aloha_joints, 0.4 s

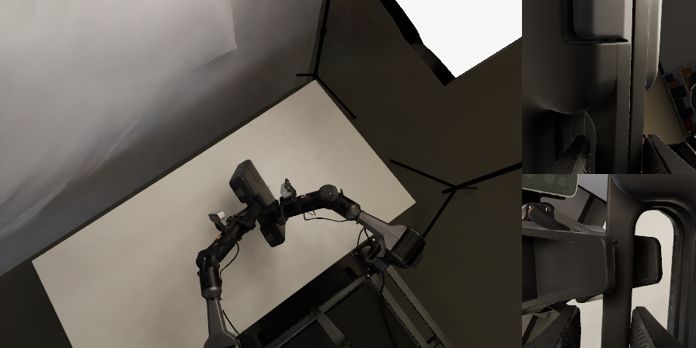R joints 12 93 -58 92 53 -55, 347 -38 290, 36 90 -26, 40 -40 -83, 24. L joints -20 104 -76 -93 52 46, 381 -31 297, 27 -94 -23, -39 -32 86, 24. Camera 245 38 1342, 20 -14 -97, -58 -81 0
[-0.352, 1.824, -1.332, -1.622, 0.909, 0.803, 0.24, 0.214, 1.620, -1.014, 1.608, 0.919, -0.961, 0.24]

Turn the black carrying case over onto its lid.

[-0.349, 1.819, -1.361, -1.548, 0.909, 0.786, 0.00, -0.092, 1.338, -0.822, 1.490, 1.053, -0.858, 0.23]
